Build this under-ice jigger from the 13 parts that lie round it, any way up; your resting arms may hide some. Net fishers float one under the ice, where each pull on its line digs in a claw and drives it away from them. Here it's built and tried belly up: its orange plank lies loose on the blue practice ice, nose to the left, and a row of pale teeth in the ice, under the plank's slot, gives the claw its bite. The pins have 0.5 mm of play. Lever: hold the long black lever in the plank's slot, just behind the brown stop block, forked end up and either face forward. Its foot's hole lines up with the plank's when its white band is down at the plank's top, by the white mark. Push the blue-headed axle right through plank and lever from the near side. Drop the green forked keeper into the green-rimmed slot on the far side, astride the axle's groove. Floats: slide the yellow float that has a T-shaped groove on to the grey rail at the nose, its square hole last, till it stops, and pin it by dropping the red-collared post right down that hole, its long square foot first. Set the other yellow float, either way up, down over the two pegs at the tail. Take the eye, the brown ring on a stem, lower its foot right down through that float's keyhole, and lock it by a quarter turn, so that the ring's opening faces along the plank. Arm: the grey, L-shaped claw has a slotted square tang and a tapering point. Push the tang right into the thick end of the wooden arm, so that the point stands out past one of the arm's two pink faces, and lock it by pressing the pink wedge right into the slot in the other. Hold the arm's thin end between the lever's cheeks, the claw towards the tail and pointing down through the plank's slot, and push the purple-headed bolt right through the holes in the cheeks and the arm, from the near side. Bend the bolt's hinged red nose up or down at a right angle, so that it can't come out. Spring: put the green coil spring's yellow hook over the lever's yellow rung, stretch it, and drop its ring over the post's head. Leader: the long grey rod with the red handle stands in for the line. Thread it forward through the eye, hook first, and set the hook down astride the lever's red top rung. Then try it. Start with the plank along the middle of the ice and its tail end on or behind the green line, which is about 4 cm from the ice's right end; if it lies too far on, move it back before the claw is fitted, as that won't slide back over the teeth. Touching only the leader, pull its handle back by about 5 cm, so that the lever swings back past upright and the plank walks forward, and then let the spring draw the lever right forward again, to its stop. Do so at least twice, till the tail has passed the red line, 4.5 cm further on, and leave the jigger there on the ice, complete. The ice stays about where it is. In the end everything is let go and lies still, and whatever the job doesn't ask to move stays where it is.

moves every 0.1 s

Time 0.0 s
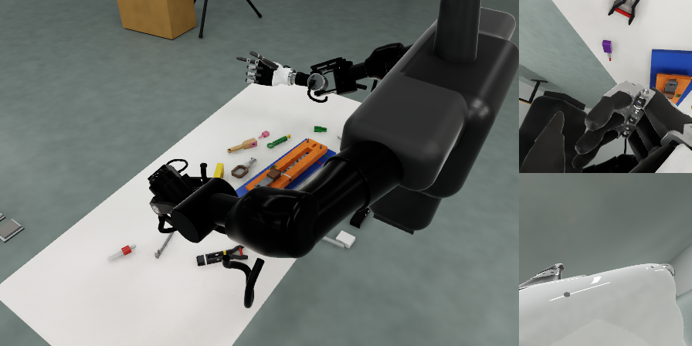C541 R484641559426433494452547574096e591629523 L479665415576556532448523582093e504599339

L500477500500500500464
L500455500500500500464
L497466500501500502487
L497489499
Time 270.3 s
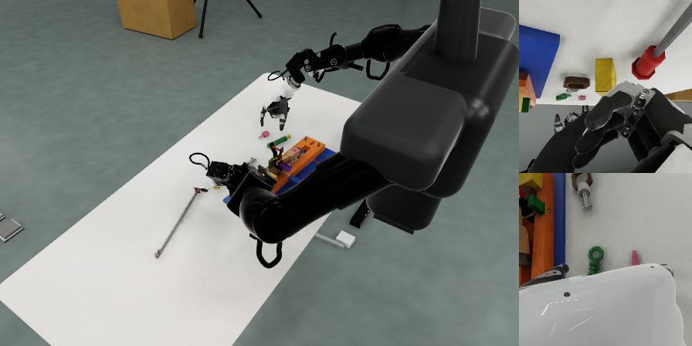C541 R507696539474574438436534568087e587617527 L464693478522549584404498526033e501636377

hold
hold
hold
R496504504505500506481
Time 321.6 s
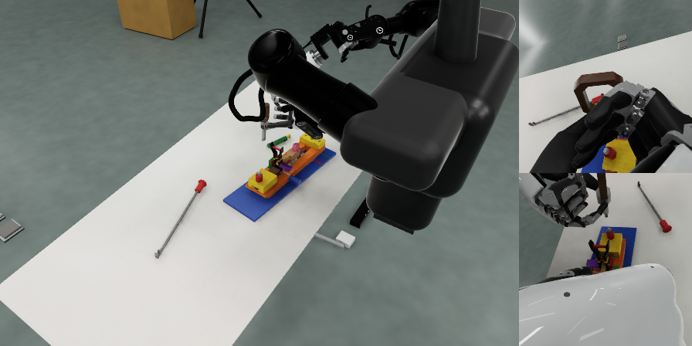C541 R513656508474561425412519545027e610602539 L499656481418555515542541581021e503577413

R472469482505492496500e460467494
R475467484506493496500e464464491
R478466487507494497500e469463488
R481467489507495498500e474464486
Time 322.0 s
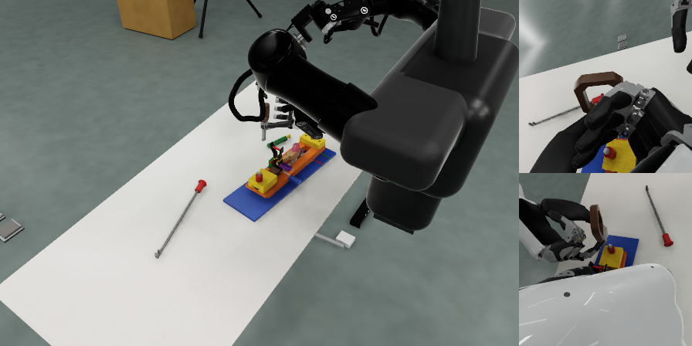C541 R504643501485567427410521538027e596588536 L499656481418555515542541581021e503577413

R485470491507496498500e479467485
R488472493507497499500e484471486
R490476494507497500500e488476487
R493482496505498500500e491482489
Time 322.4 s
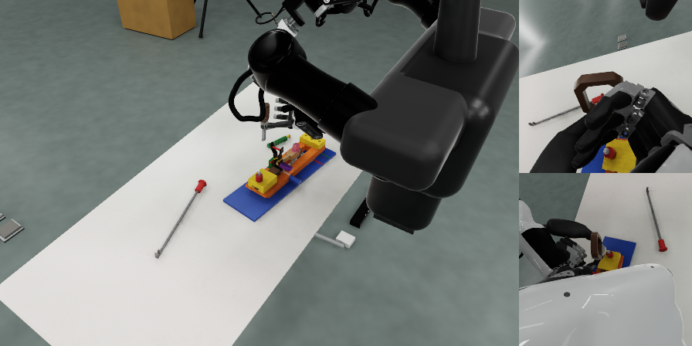C541 R500633499489573433409519536027e590578531 L499656481418555515542541581021e503577413

R496490498e495490493
R498496500e498496497
hold
hold
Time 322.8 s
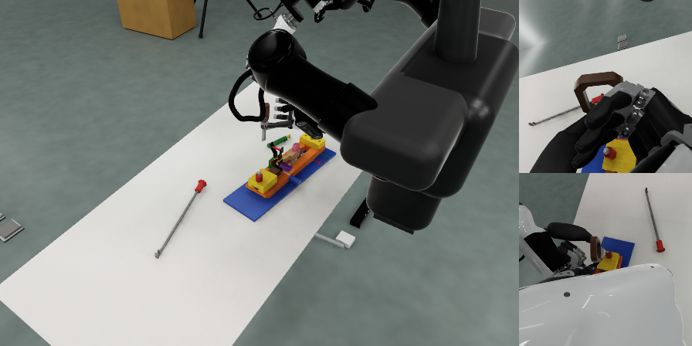C541 R499631499489574434409519536027e589575529 L499656481418555515542541581021e503577413

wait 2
R500501493502499498500e495495495
R500504479506495496500e486486485
R500506467510492494500e478475472
R502507467514492493500e476470463
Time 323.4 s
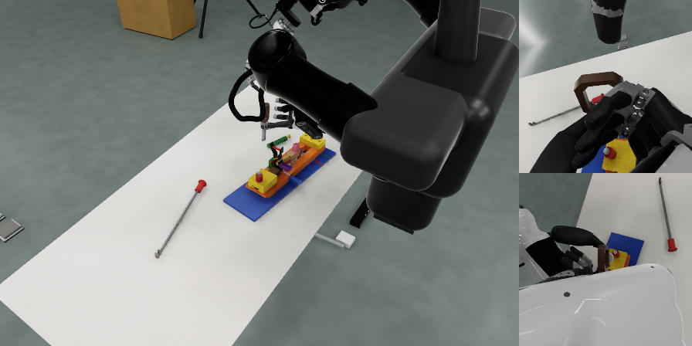C541 R500634490499581441408522532027e584569522 L499656481418555515542541581021e503577413

R502505476515493494500e480471462
R501502487511496497500e488481472
R499500495505499499500e495492487
hold
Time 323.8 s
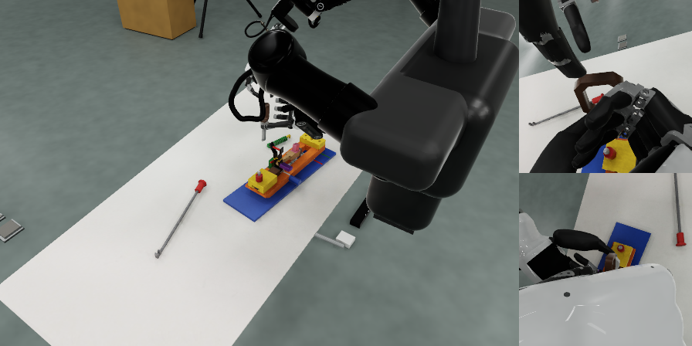C541 R500635485505587451407523530027e579562513 L499656481418555515542541581021e503577413

hold
hold
hold
R500506499
R500510498
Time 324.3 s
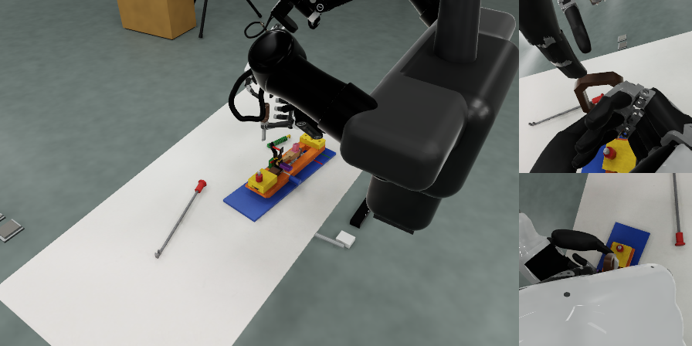C541 R500636484505587451407522530027e578562512 L499656481418555515542541581021e503577413

R501512497
R500510497
R500508498e498497494
R500508498e498496493
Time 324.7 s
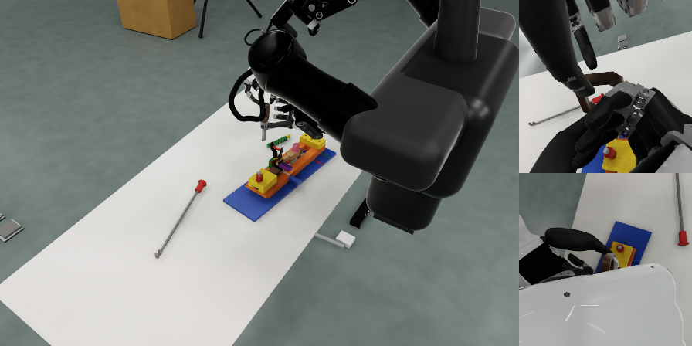C541 R500640484505587451408523530027e577563511 L499656481418555515542541581021e503577413

R500506497
R500507497
R500507497
R500505498
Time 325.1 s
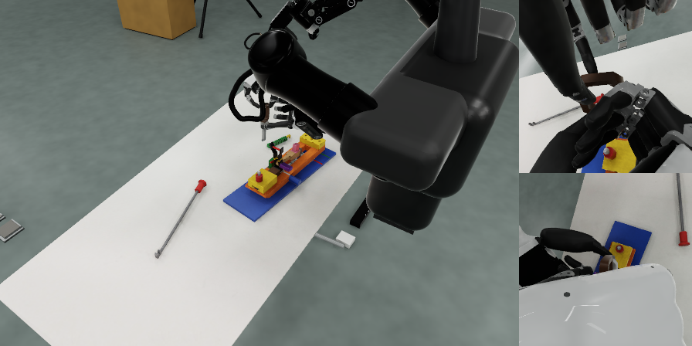C541 R500642483505587451407523530027e576563510 L499656481418555515542541581021e503577413

R500502499
hold
hold
R500501500500499501475
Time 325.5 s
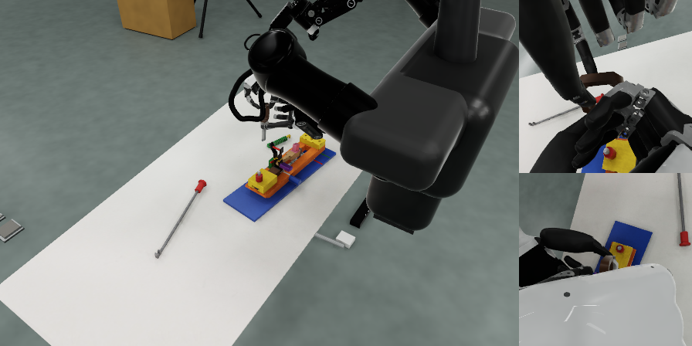C541 R500642483505587451407522530017e576563510 L499656481418555515542541581022e503577413

R500500500500499501475
hold
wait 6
L500501500500500499524
L500501500500500500524
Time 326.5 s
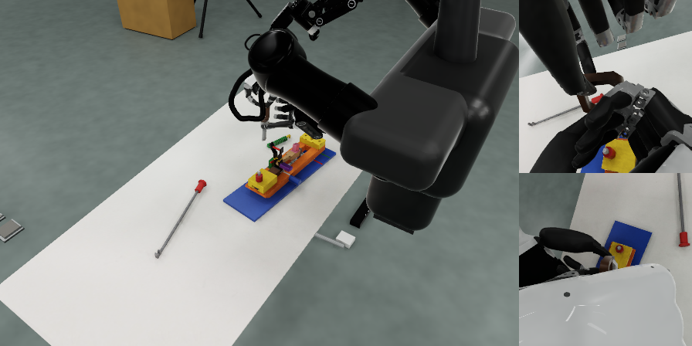C541 R500642483505587451407522530007e576563511 L499656481418555515543540581027e503577413

L499500499500500500517
L499500500500500500505
hold
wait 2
L503501497500500498500
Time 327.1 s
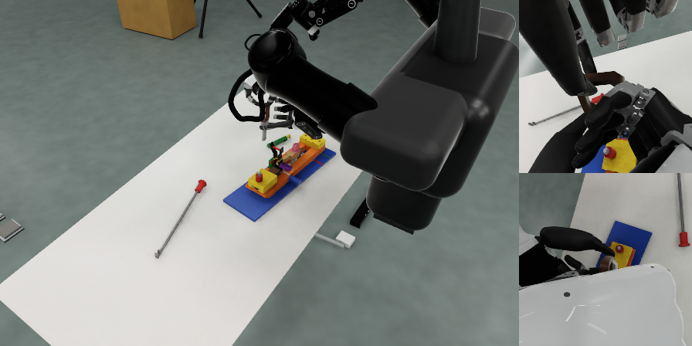C541 R500642483505587451407522529007e576563511 L499656481418556515543540581033e503577413

L505503493499500497500
L505504492499499497500
L505503493499499497500
L504503494499499497500e502494500
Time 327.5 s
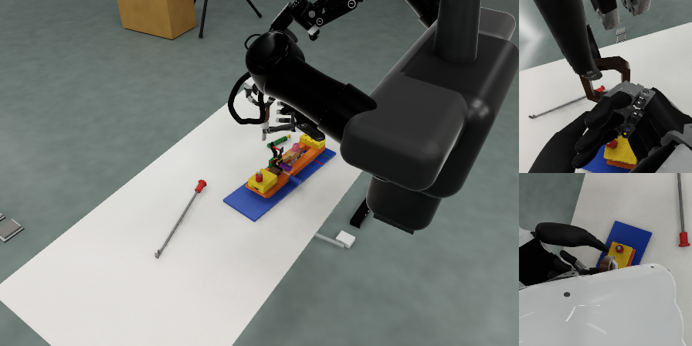C541 R500642483505587451407522529007e576563511 L501657478421559513543540581033e502577412

L503503495499500497500e503494500
L504500498
L503501497499500499500
L502501496499499498500
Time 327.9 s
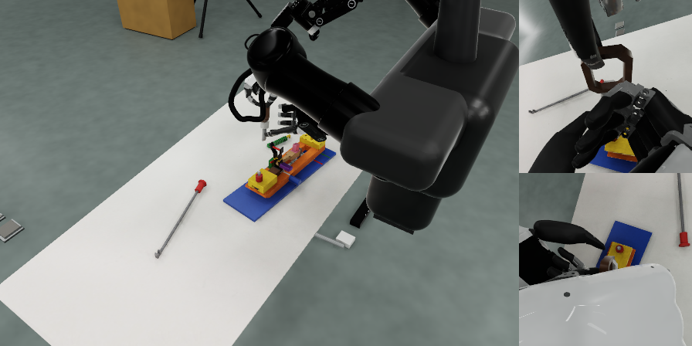C541 R500642483505587451407522529007e576563511 L502658476422561513545540580033e502576411

L502501496
L502501497500500498500
L502501497
L502501496499500498500
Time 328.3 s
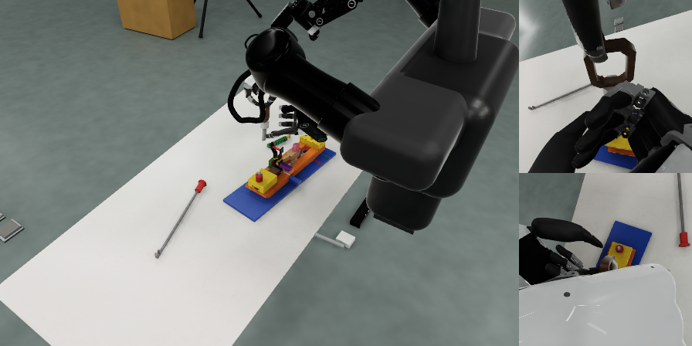C541 R500642483505587451407522529007e576563511 L503659475424563512546539580033e502575410

L503502496
L502501497499499499500
L502501497
L503501497499500498500
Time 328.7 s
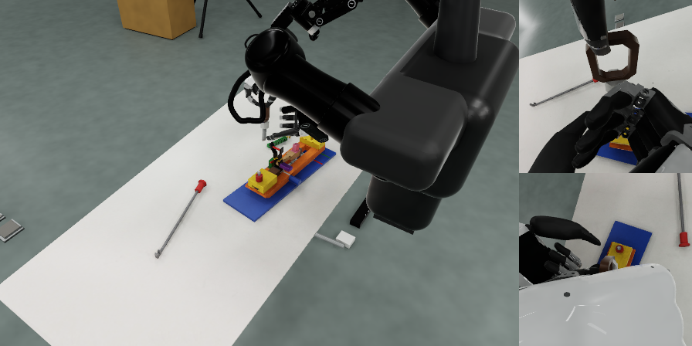C541 R500642483505587451407522529007e576563511 L504660473425565511546540580033e502575410

L503502497
L502501497
L502501497500500499500
L501501498
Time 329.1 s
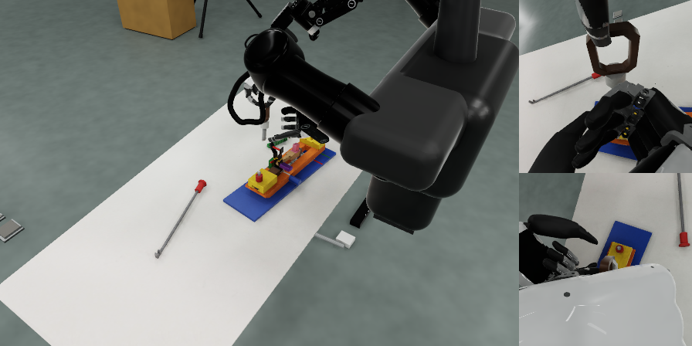C541 R500642483505587451407522529007e576563511 L505660473426566511547539579033e501575409

hold
hold
hold
R500480500
R500460500
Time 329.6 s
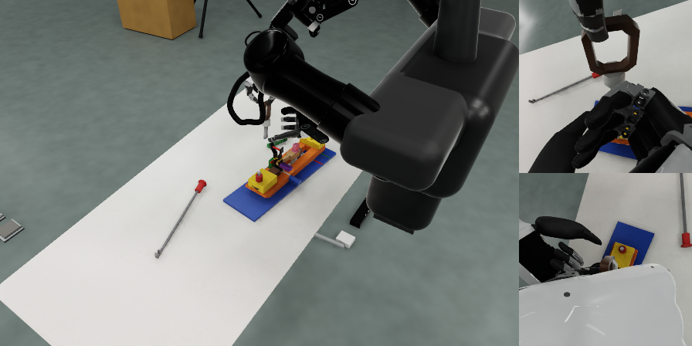C541 R500637482506587451407523529007e577561510 L505660472426566511547539579034e501575409

R497448501
R499449502
R499470501
R498490501e502493493
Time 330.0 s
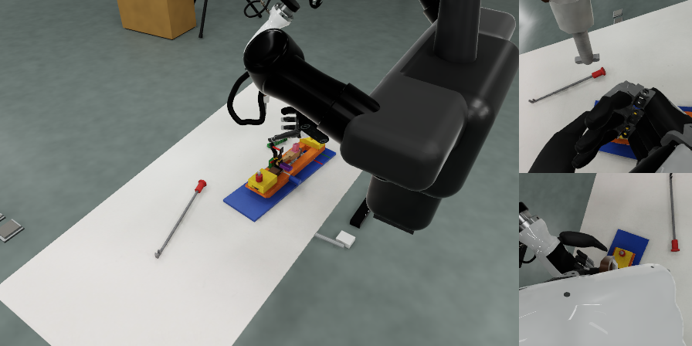C541 R500622483505587451407522529007e581555508 L505660472426566511547539579034e501575409

Re500496494
hold
hold
hold
R500504503501501500498e500500500
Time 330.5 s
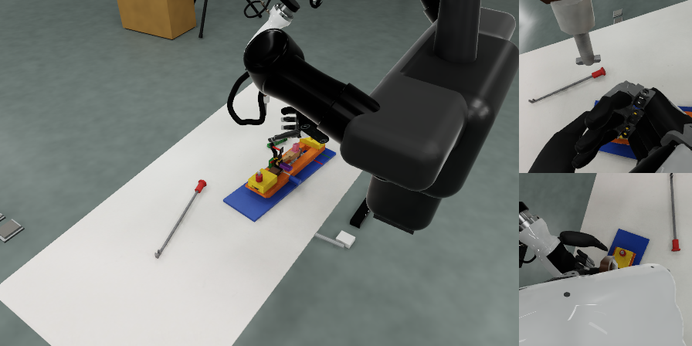C541 R500622483505587451407522530007e581555507 L505660472426566511547539579034e501575409

R503516512503503499498e500501501
R509532523505506498498e500502503
R516545533508508497498e501503505
R524553540509509497498e501504506
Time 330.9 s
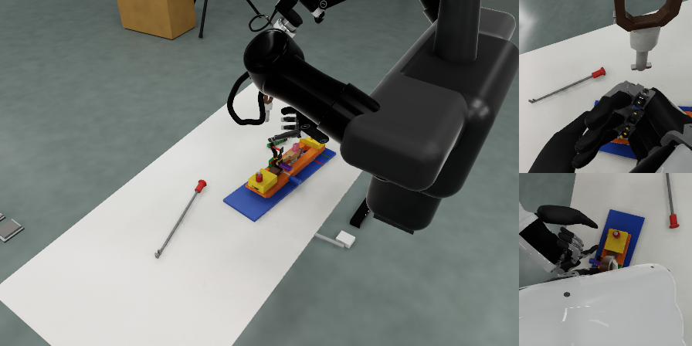C541 R503636493502591459410520540007e581555508 L505660472426566511547539579034e501575409

R533558544510509496498e501504507
R543558545510509496498e502505507
R550553542509509496498e502504507
R555547538507509495498e502504507
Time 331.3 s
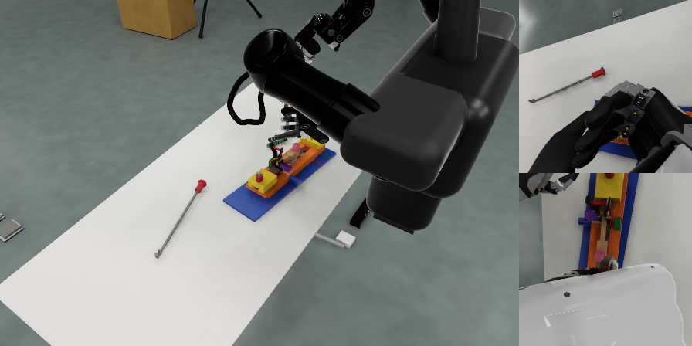C541 R520658511501596471417517554007e582557511 L505660472426566511547539579034e501575409

R554539532506508495498e501504507
R549530525505506496498e501504506
R539521517503504497498e501503504
R525512509502503498498e501502503
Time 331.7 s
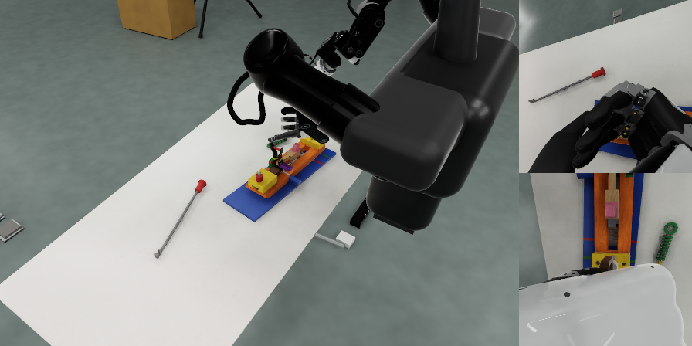C541 R537669520503597477423516561007e582558513 L505660472426566511547539579034e501575409

R510505503e500501501
R503502501
R502501501
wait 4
L494495501499497500500e502495500
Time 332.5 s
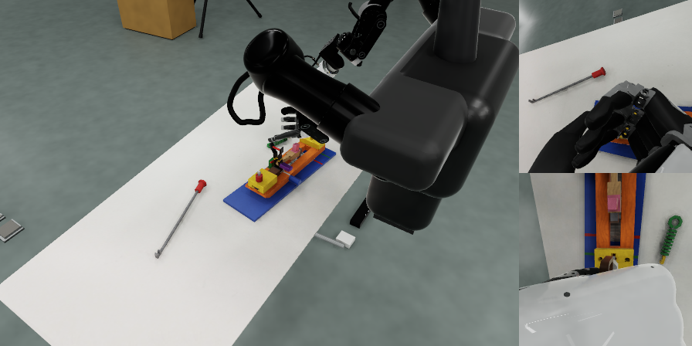C541 R538670520503597478423516562007e582559513 L505660472426567510546539579034e502574409

L480481503498489502500e508484499
L468461507498481503500e516470498
L472447509498478500500e523462496
L487441510500480497500e527461495
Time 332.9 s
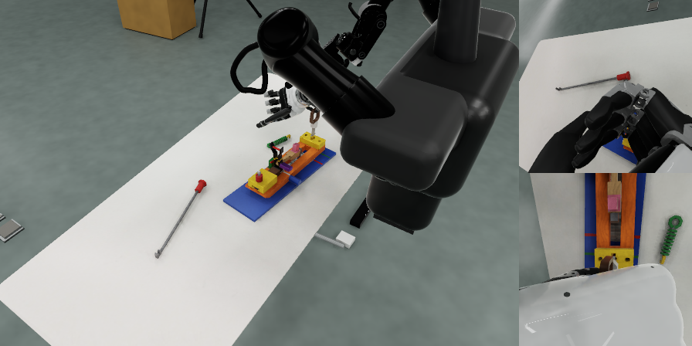C541 R539670520503597478423516562007e582559513 L496646473429569486524543587034e507564408

L501447509502484495500e526467494
L506464507502490496500e519478496
L502483504501497499500e509490498
L500495502
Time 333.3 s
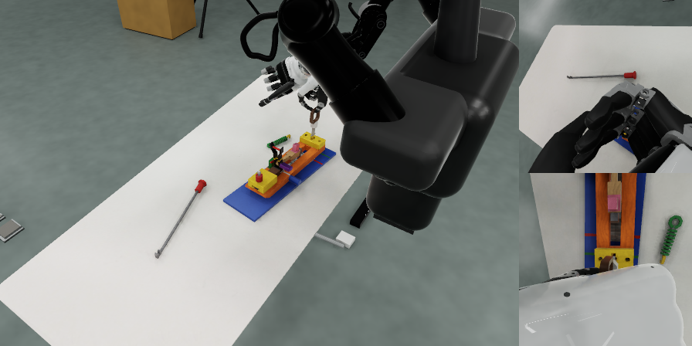C541 R539670520503597478423516562007e582559513 L497634475435573479516541590034e514556407

hold
hold
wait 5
R500503500
R500506500
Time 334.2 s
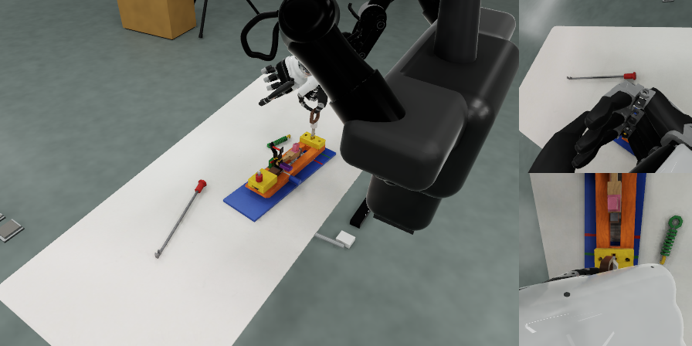C541 R539671520503597478423517562007e582559513 L497634475434572479516541590034e514556407

R500506500
R499505500e490501489
R499505500e489500487
R499505501
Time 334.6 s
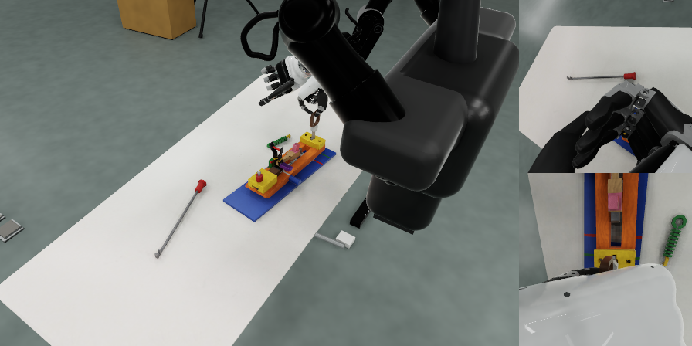C541 R539673520503597478423517562007e579560510 L497634475434572479516541590034e514556407

R499506501
R500507500
R500507500
R499506501e493504494
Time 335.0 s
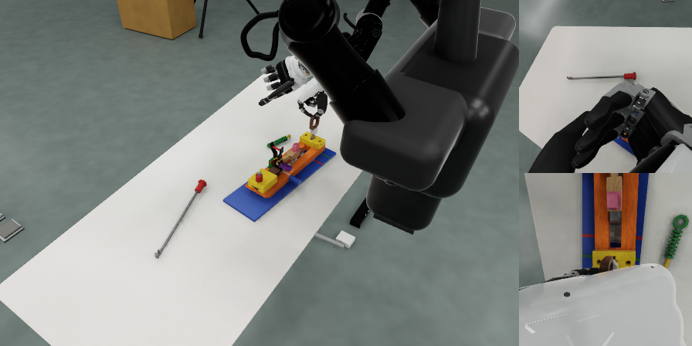C541 R539676520503597478423517562007e577562510 L497634475434572479516541590034e514556407

R499506501e493504494
R499506501
R500506500
R500506500
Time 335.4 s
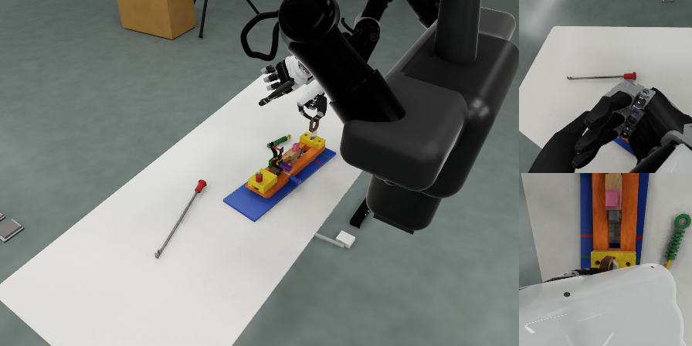C541 R539678520503597478423517562007e575564509 L497634475434572479516541590034e514556407

R499506501
R499506501
R500506501
R500507501
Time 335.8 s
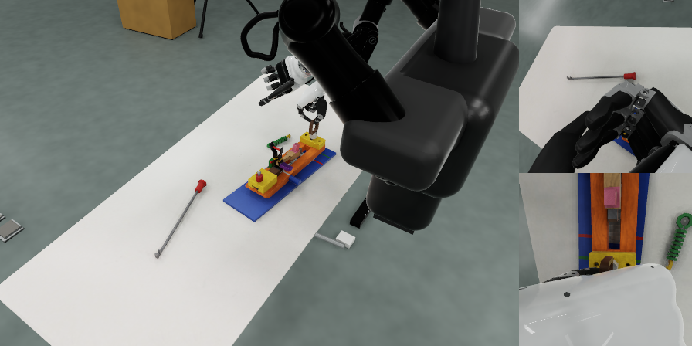C541 R539681520503597478423517562007e574566510 L497634475434572479516541590034e514556407

R500506501
R500503500
R500500500
hold
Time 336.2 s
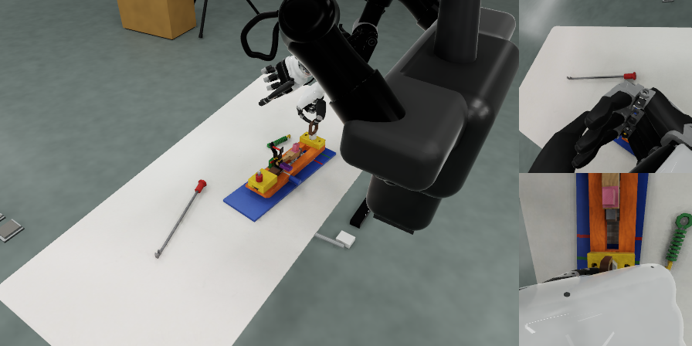C541 R538681520503598478423516562007e573566510 L497634475434572479516541590034e514556407

R500499500
hold
R500499500500492500498
R501500499501485501498
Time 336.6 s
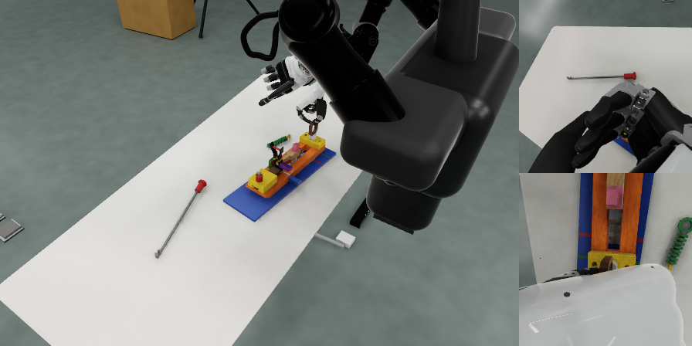C541 R538681520505598479418516555007e574566510 L497634475434572479516541590034e514556407

R501500500501483500498
R501499500500483500499
R501499500500483500499e506499508
R501499501500483500499e507500509
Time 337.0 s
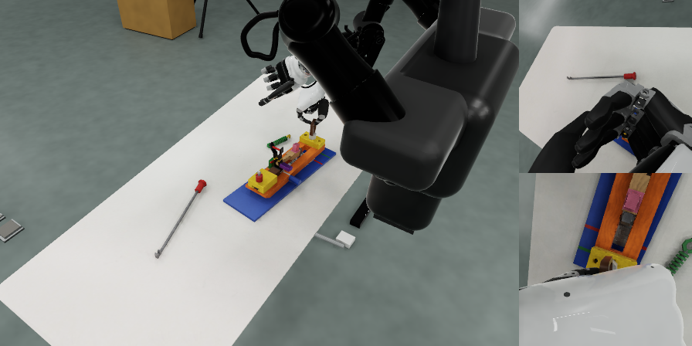C541 R539681520510598481406516532007e575566511 L497634475434572479516541590034e514556407

R502500501500483500499
R501500502500483500499
R500500502500483500499
R500500502500484500499
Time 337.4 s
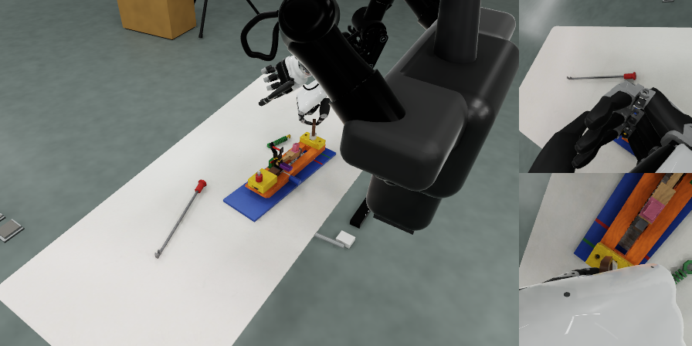C541 R540681519515598484402516506007e576566513 L497634475434572479516541590034e514556407

R500500502501483500499
R500500502501483501499e508502512
R500500502500483501499e511503514
R500499502499484500499
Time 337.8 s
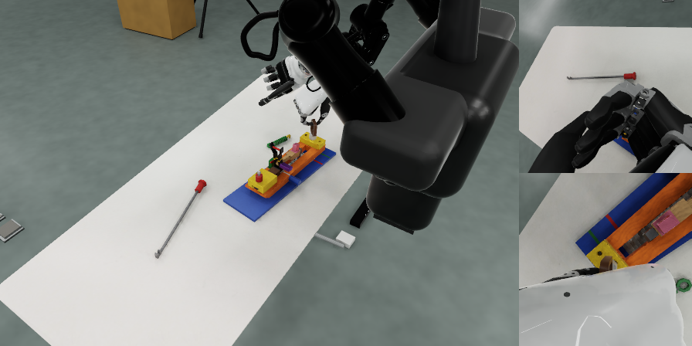C541 R541681520519598488403516480007e578567516 L497634475434572479516541590034e514556407

R500499502500483500499
R500500502501483501499
R500500502500483501499e510505514
R499500502500483500499e513506517
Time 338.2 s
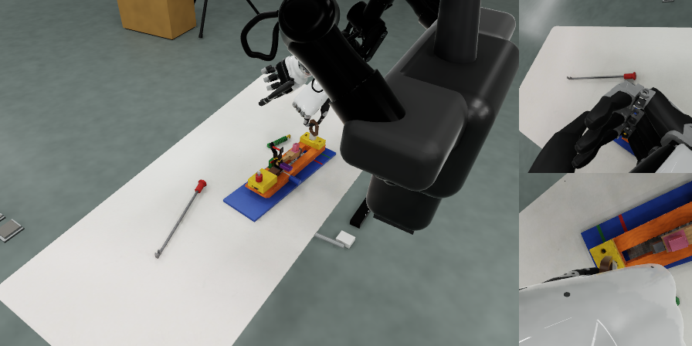C541 R542681520521598494412516455007e580568519 L497634475434572479516541590034e514556407

R499499503500484500499
R499499503500484501499
R499500502500483501499
R499500502500483501499e510509513
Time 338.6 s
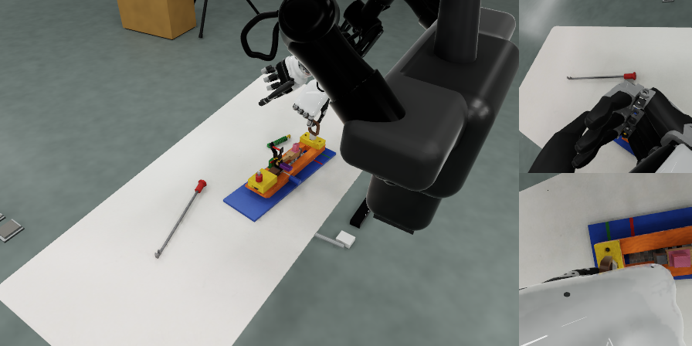C541 R542681521522598500427516434007e582571522 L497634475434572479516541590034e514556407

R499500502500483500499e512510515
R499499503500484501499
R498499502500491501499
R497500501
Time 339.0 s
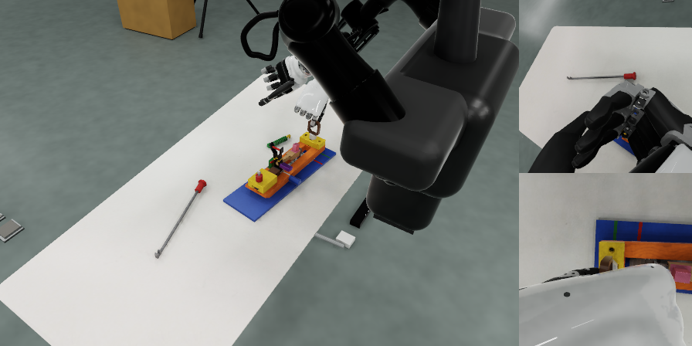C541 R542681521521598503440516422006e584574525 L497634475434572479516541590034e514556407

R498500500
hold
R498499501
R498499501
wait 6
R500500500500500500527
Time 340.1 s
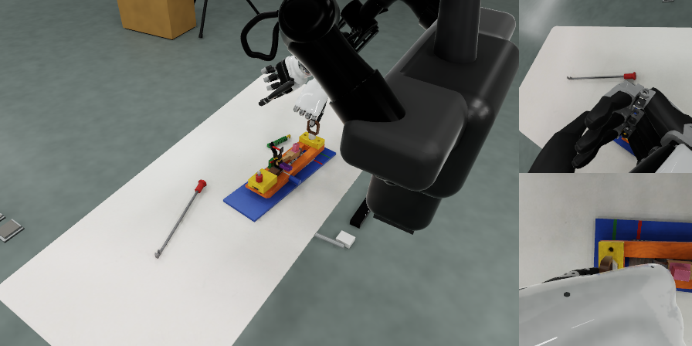C541 R542681521521598503440516422008e584574525 L497634475434572479516541590034e514556407

R500500500500500500527
R500500500500500500516
R501500500500500500505
hold
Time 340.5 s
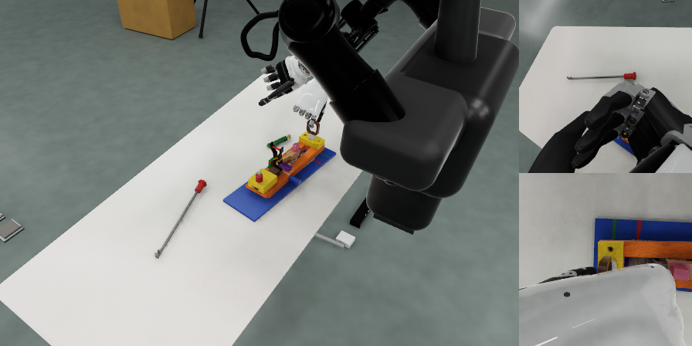C541 R542681521521598503439516422021e584573525 L497634475434572479516541590034e514556407

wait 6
R498489499
R496478498
R495470499501500500510
R496467498500500500510e521482504
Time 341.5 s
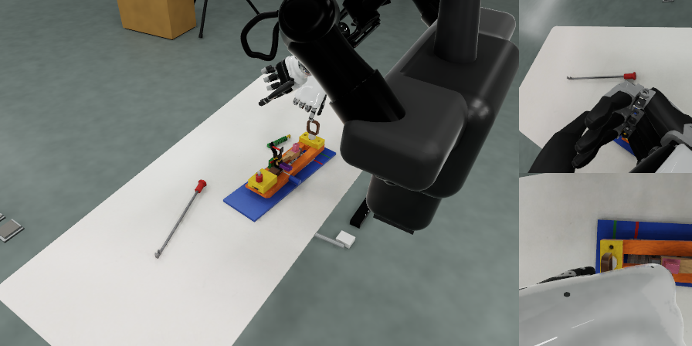C541 R541672521522597504440517422026e586568524 L497634475434572479516541590034e514556407

R497479499500500501506e517491506
R498493500
hold
hold
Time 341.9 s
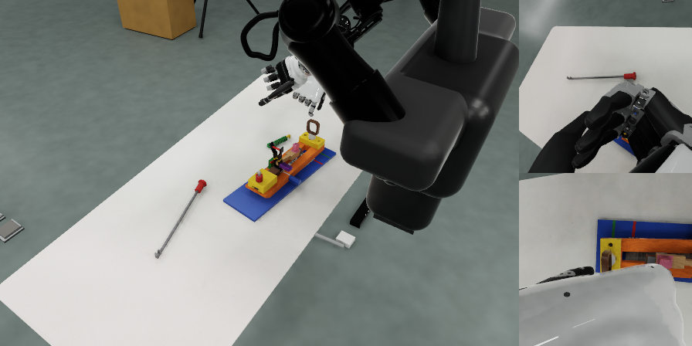C541 R540669520521598503440516422028e590566526 L497634475434572479516541590034e514556407

hold
R496501498499502501500e499502501
R485503492495507504500e498508504
R471506485489514508500e497517507
R460509484485522510500e497525510
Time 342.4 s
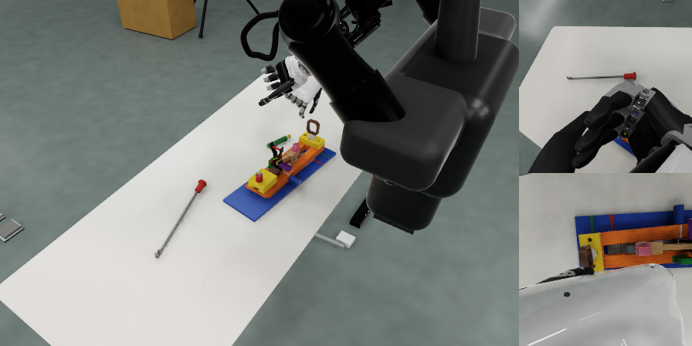C541 R531670517512599490427502431028e590571527 L497634475434572479516541590034e514556407

R454511487481529511500e497532512
R454512495479535511500e499537513
R459516507478540509500e502540512
R468522520477544505500e505543511
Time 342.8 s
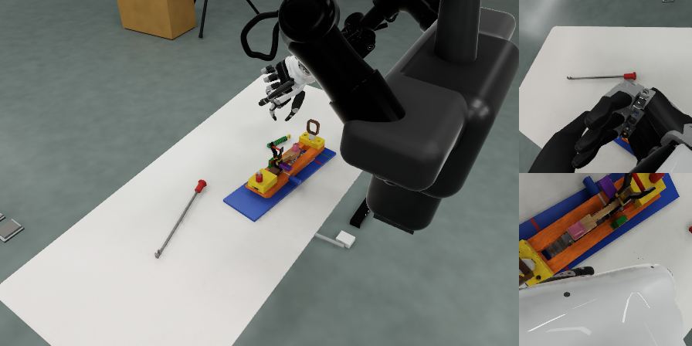C541 R512674517482591462405475483028e590585532 L497634475434572479516541590034e514556407

R481531530477546501500e508544509
R496538536478546497500e510542507
R510544536480544494500e512539505
R520545531482539493500e513535503
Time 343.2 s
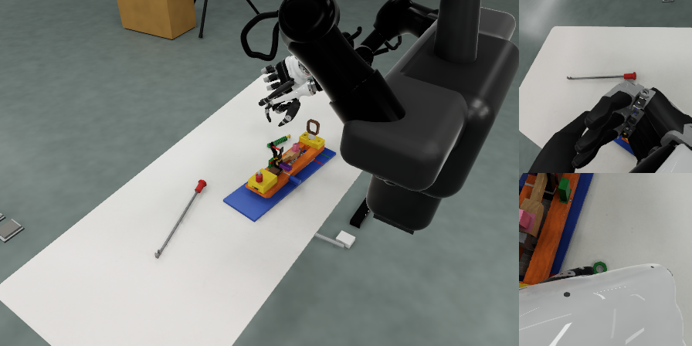C541 R510689531458580457416483552028e594601535 L497634475434572479516541590034e514556407

R526542523484532492500e512529501
R525534516488524493500e510521500
R516521508492514496500e506513500
R506509502497505498500e503506500
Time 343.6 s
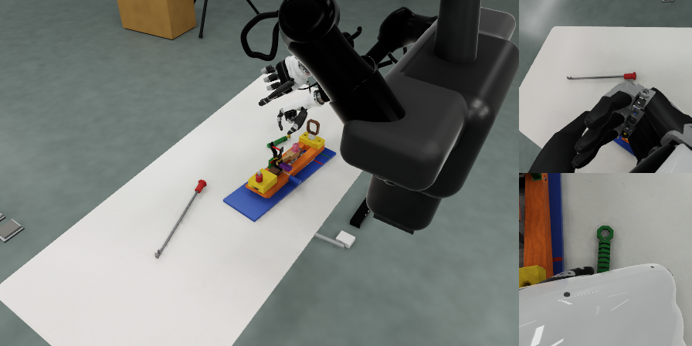C541 R518700537451577459434499575028e597609535 L497634475434572479516541590035e514556407

hold
hold
hold
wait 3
R499506499
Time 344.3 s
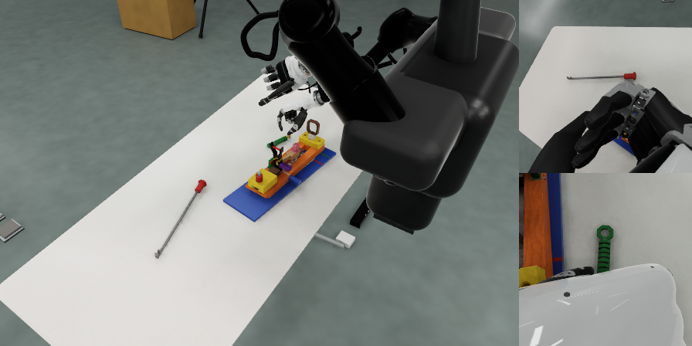C541 R518700537452577459435499576028e597609535 L497634475434572479516541590035e514556407

R498510498
R498510497
R498507498
R498506498
